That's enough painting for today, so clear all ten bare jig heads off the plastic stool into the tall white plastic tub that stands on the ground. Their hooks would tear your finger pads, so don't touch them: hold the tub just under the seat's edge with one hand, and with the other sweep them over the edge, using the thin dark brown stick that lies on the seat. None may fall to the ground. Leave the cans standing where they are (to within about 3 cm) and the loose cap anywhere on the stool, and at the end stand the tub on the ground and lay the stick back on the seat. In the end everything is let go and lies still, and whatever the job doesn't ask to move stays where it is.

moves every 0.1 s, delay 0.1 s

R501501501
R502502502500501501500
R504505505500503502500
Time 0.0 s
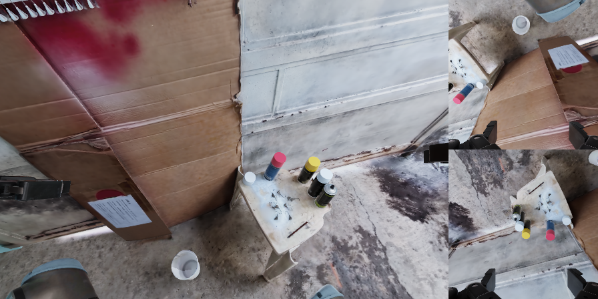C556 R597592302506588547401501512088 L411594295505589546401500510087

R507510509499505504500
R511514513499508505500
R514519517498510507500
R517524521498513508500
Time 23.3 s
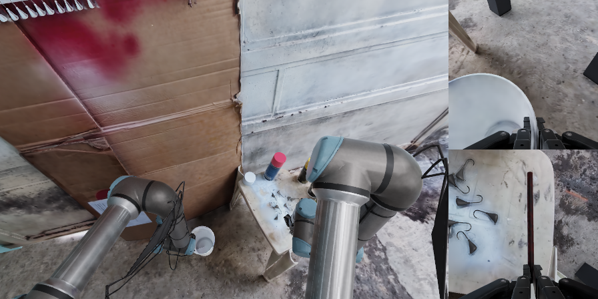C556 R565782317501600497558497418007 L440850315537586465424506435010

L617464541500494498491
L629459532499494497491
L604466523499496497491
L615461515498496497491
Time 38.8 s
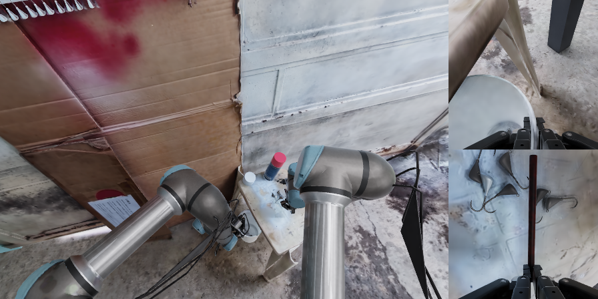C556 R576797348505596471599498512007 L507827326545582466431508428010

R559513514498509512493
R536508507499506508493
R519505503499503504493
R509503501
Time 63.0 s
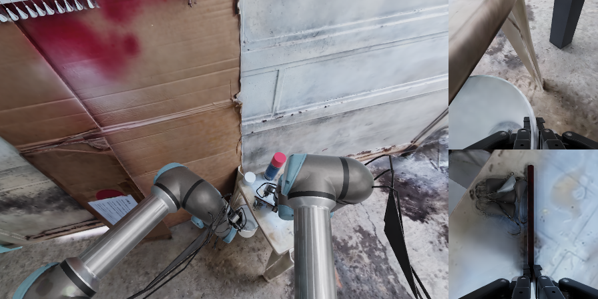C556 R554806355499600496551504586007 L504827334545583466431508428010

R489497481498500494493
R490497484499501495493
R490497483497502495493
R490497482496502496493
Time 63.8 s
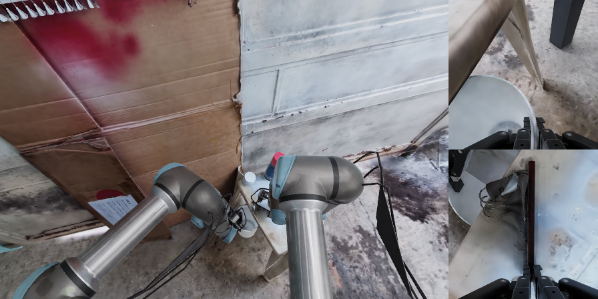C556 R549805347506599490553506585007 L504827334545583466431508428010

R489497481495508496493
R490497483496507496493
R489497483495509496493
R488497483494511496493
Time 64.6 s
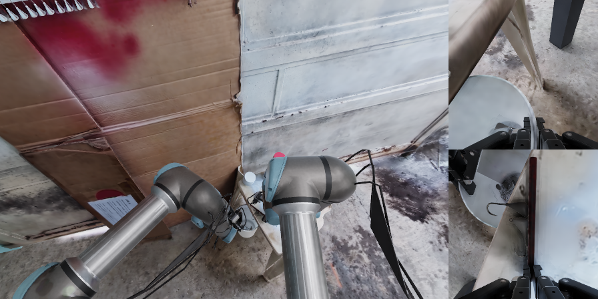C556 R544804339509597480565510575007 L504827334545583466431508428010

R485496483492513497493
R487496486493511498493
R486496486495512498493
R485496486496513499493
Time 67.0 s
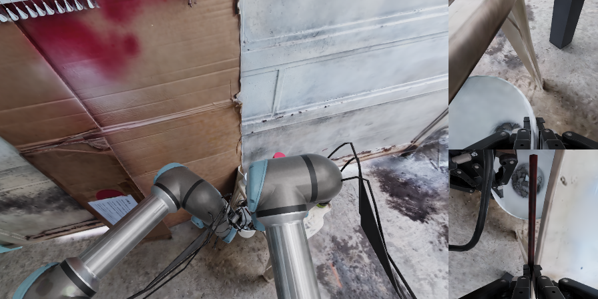C556 R530793325516595473583502555007 L504827334545583466431508428010

R505478504509500490493
R505479503508500490493
R505481503508500491493
R504482503507500491493
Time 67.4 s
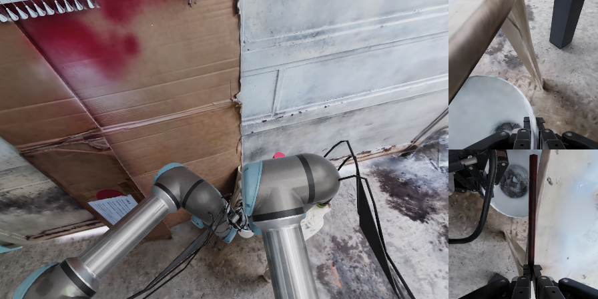C556 R532789326524595480583491555007 L504827334545583466431508428010

R504483503507500492493
R504485503506500493493
R503486503506500493493
R503488502505500494493
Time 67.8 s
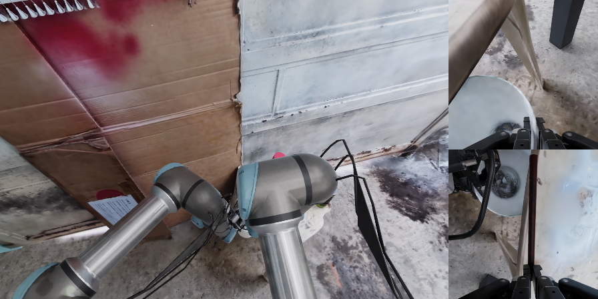C556 R533785326530594485582482554007 L504827334545583466431508428010

R502489502504500495493
R502490502504500495493
R502491502504500496493
R502491502504500496493
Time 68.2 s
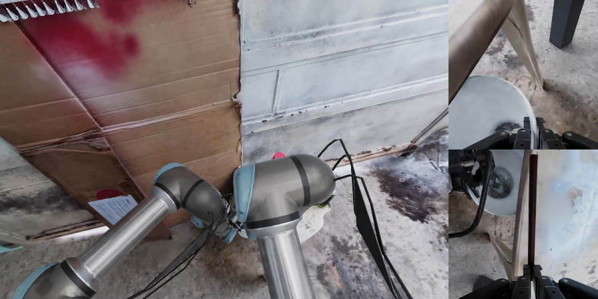C556 R533783326535593488581477554007 L504827334545583466431508428010

R502492501503500497493
R502492501503500497493
R501493501503500497493
R501493501503500497493
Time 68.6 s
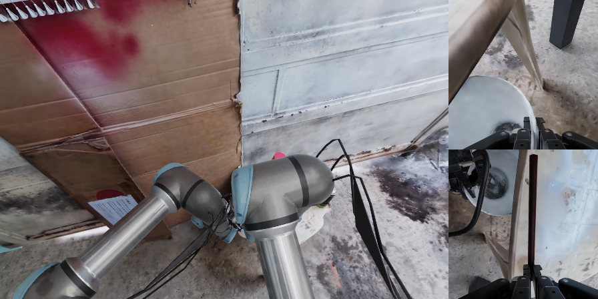C556 R534781327537592491580473553007 L504827334545583466431508428010

R501494501502500497493
R501494501502500497493
R501494501502500498493
R501494501
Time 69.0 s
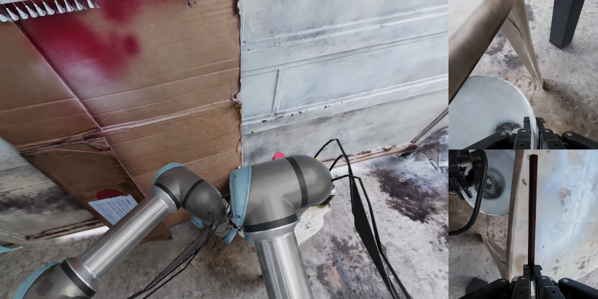C556 R534780327539592492580470552007 L504827334545583466431508428010

R501494501502500498493
R501494501502500498493
R501494501502500498493
R501494501502500497493
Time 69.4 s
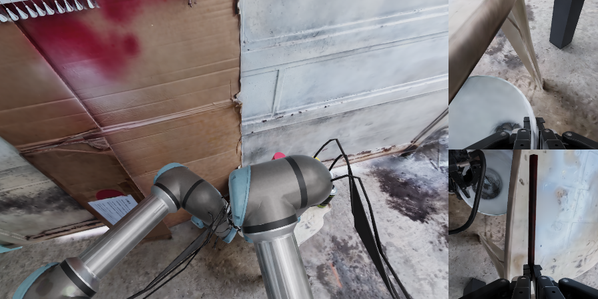C556 R535779327541591494579468552007 L504827334545583466431508428010

R501494501502500498493
R500495501
R500496501
R500497501
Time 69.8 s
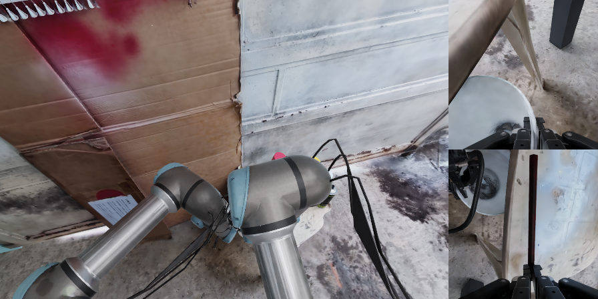C556 R535778327542590495579466551007 L504827334545583466431508428010

R500498501
R500498501
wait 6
R507508505497501502493
R524526518491505509493
R548548533484509518493
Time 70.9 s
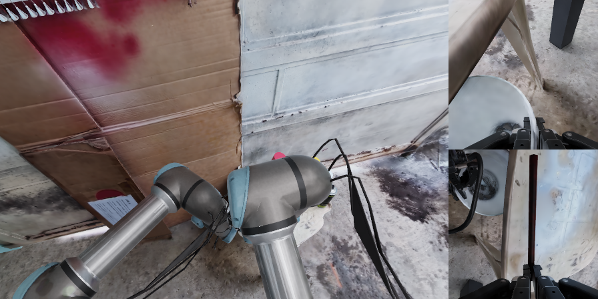C556 R535778328542591494579467551007 L504827334545583466431508428010

R570564544479513528493
R582568547479514533493
R576558541483513531493
R556540528489510523493
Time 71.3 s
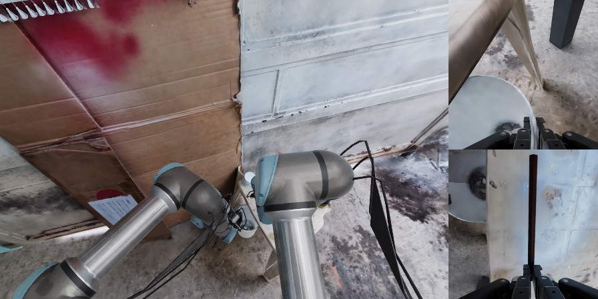C556 R551792339520595475589493546007 L504827334545583466431508428010

R536524516494506515493
R520513508497503508493
R510507503499502504493
R505504501
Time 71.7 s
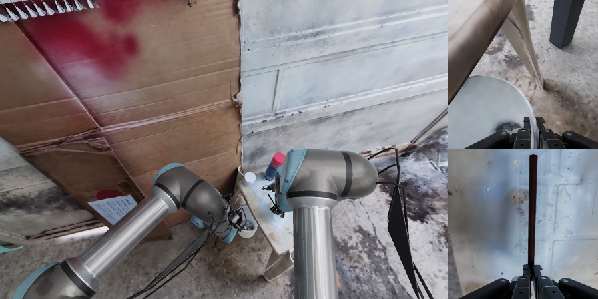C556 R560798343507595470591506542007 L504827334545583466431508428010

R502503500
R501502499
hold
hold
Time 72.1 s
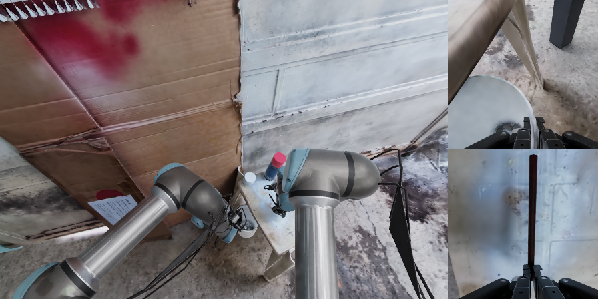C556 R560798343506595470591507541007 L504827334545583466431508428010

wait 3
L493502500
L475510501501501501491
L447521501
L414535497502503503491
L382547489503504504491
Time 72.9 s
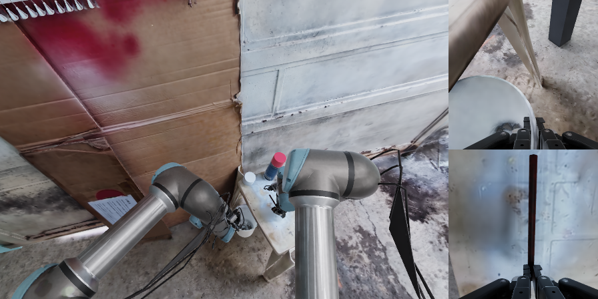C556 R560799343506595470591507541007 L499829335545583467431508428010

L400540488502503503491
L383545477502504503491
L370548462501505503491
L394539466501505503491
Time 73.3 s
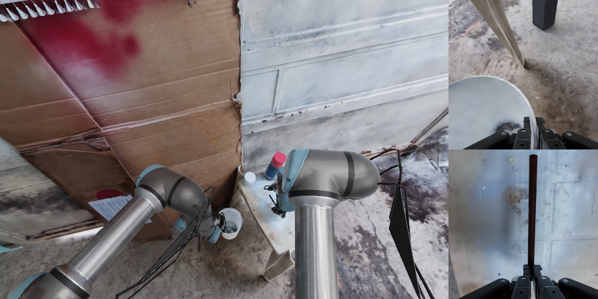C556 R560799343506595470591507541007 L474839332542585467429508430010

L381542449500506502491
L413531458499505501491
L401534442499506501491
L395535425498507500491
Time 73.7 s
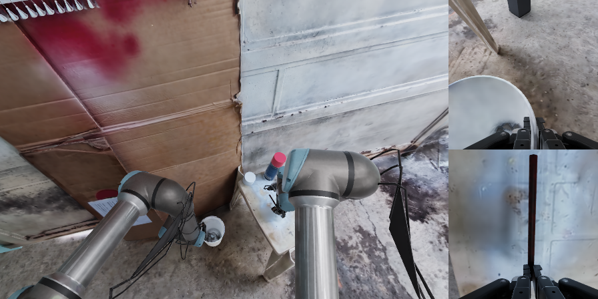C556 R560798343506595470591507541007 L444849322538586466425507434010

L415528436498506500491
L414528422497506498491
L421526416496506497491
L427524411496506496491
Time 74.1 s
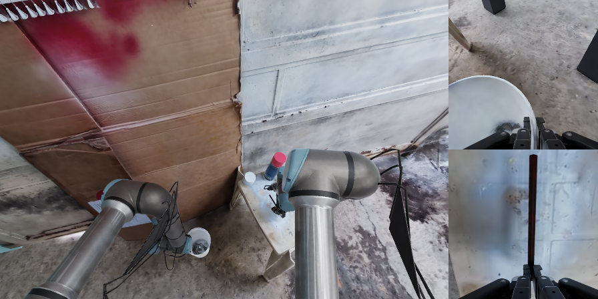C556 R560798343506595470591507541007 L425856308537585463422507438010

L439520415496506496491
L455514431497505497491
L472509452498503498491
L484505470
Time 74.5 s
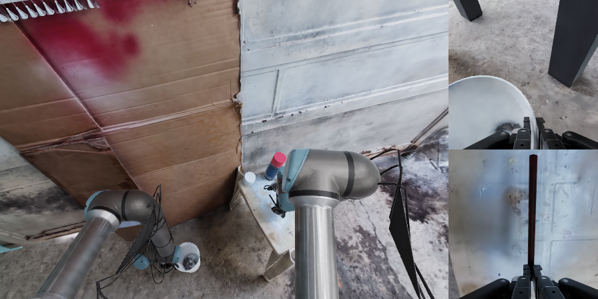C556 R560798343506595470591507541007 L410860289538583459420508441010

L492503483
L497502490
L499501494
L500501496
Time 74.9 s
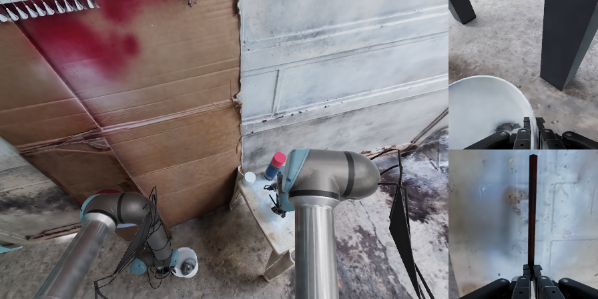C556 R560798343506595470591507541007 L407861283538583458419508442010

L500500498
hold
hold
hold
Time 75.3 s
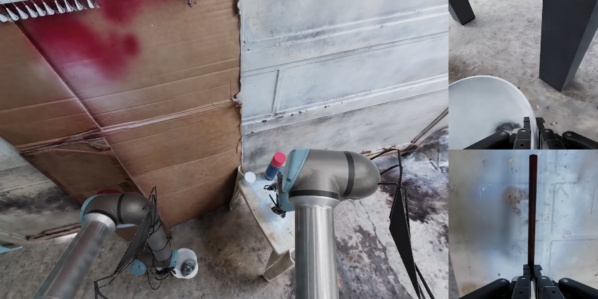C556 R560798343506595470591507541007 L407862283538582458419508442010

R500502500 L500503501
R500504500 L500506501
R500506500 L500509501
R500507500 L500510501
R500507500 L500510501
R500507500 L500510501
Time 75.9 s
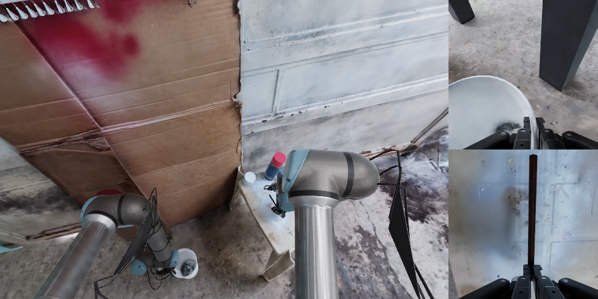C556 R560799343506595470591507541007 L407863283538582458419508442010

R500506499 L500509501
R500506499 L500509501
R500505499 L500508501
R500505499 L500506501
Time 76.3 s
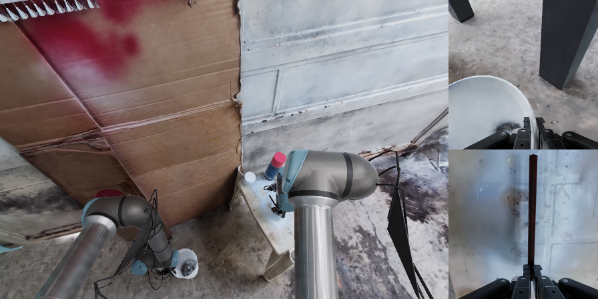C556 R560801343506595470591507541007 L407866283538582458419508442010

R500505500 L500505501
R500505500 L500504501
R500505500 L500503500
R500505499 L500503500
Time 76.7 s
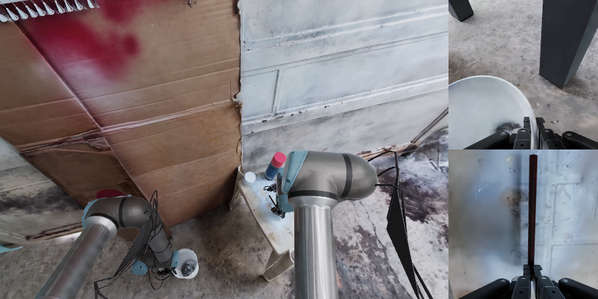C556 R560802343506595470591507541007 L407867283538582458419508442010

R500505499 L500503500
R500505499 L500503501
R500505499 L500503501
R500505499 L500503501
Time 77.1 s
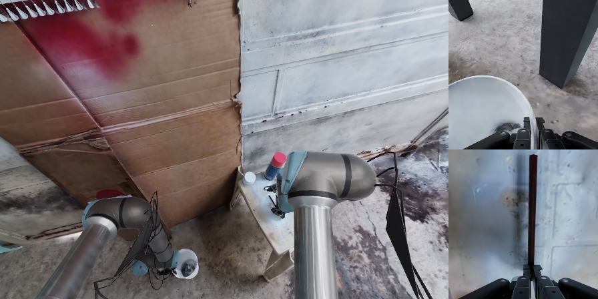C556 R560803343506595470591507541007 L407867283538582458419508442010

R500505500 L500502501
R500505500
R500505500
R500505499
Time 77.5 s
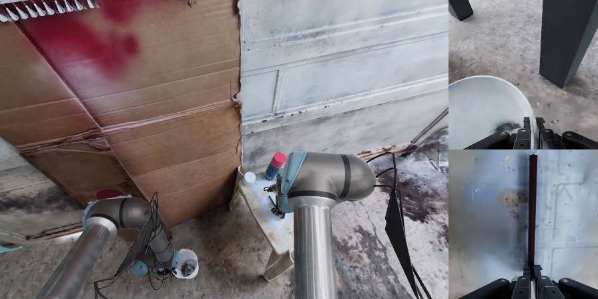C556 R560804343506595470591507541007 L407868283538582458419508442010

R500504499
R500503499
hold
hold
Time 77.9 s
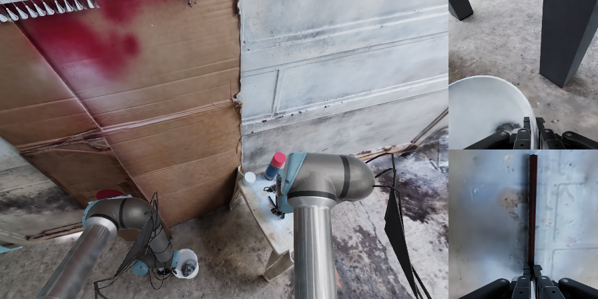C556 R560805343506595470591507541007 L407868283538582458419508442010

hold
R500500500500500500523 L500500500500500500539
R500500500500500500523 L500500500500500500539
R500500500500500500523 L500500500500500500539
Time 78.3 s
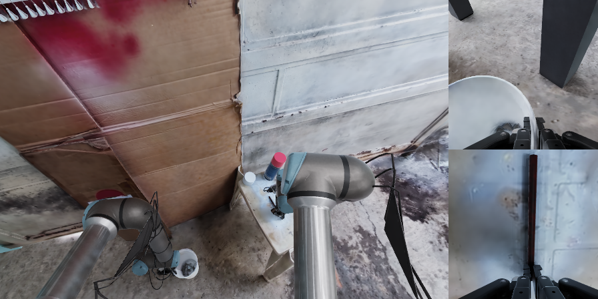C556 R560805343506595470591507541007 L407868283538582458419508442010

R500500500500500500523 L500500500500500500539
R500500500500500500519 L500500500500500500528
R500500500500500500505 L500500500500500500513
hold
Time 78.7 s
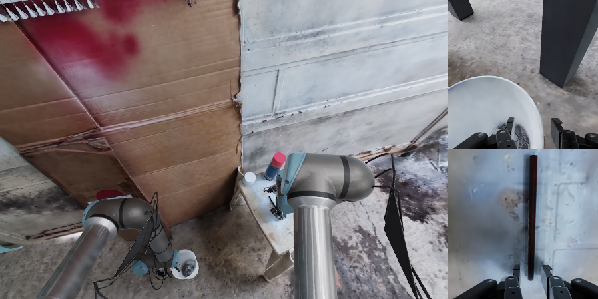C556 R560805343506595470591507541030 L407868283538582458419508442048

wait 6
R500490500 L495488506
R500480500 L489476512
R500460500 L480457522
R500442501 L474443530
R500430500 L469433535
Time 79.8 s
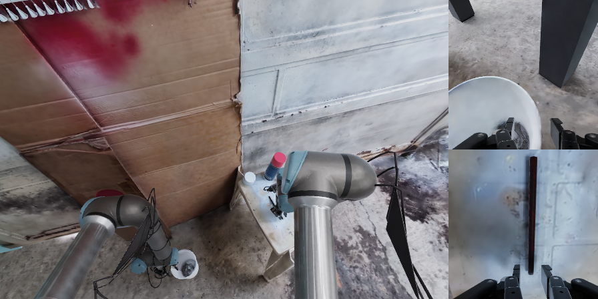C556 R560801343506595470591507541030 L404863285538582458419508442049

R500422500 L466427538
R500439500 L473443529
R500457500 L481460520
R500475500 L489476511
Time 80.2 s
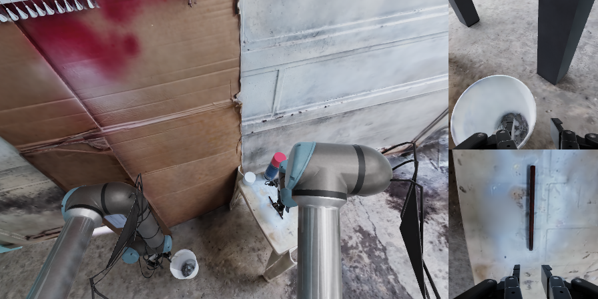C556 R560785343506595470591507541030 L397848293538582458419508442049

R500487500 L494488506
R500493500 L497494503
R500496500 L499497502
hold
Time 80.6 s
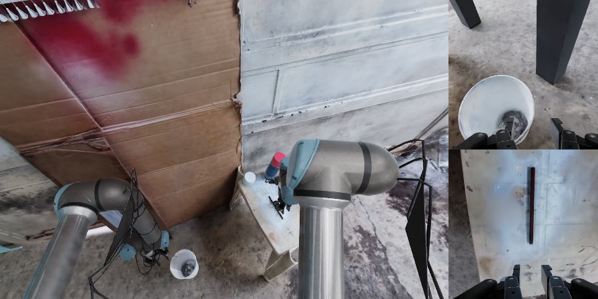C556 R560780343506595470591507541030 L395843295538582458419508442049

hold
R500502500 L501502499
R500502500 L501502499
R500502500 L501502499
R500502500 L501502499
R500502500 L500502499
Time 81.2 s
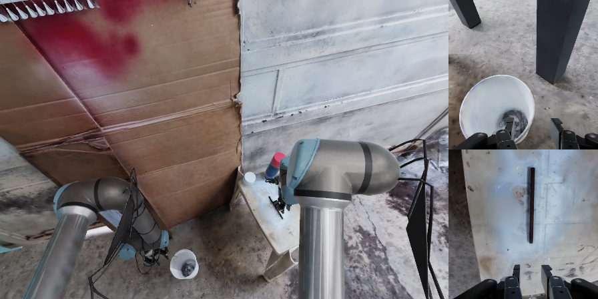C556 R560779343506595470591507541030 L395843296538583458419508442049

hold
hold
hold
hold
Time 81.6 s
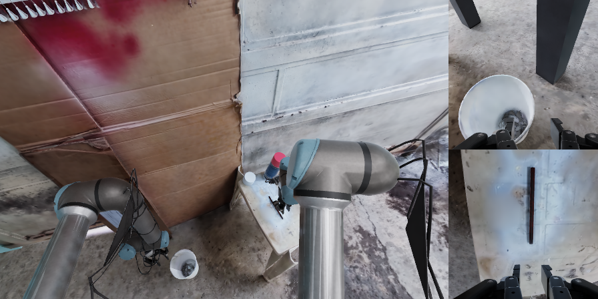C556 R560780343506595470591507541030 L395844296538583458419508442049

hold
hold
hold
hold
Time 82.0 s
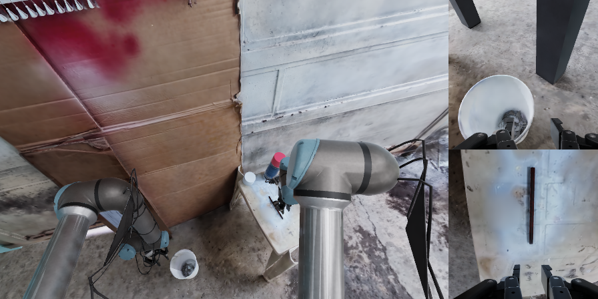C556 R560780343506595470591507541030 L395844295538582458419508442049

hold
hold
hold
hold
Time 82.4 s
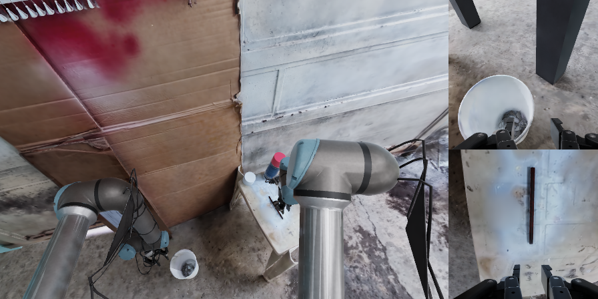C556 R560780343506595470591507541030 L395844295538582458419508442049

hold
hold
hold
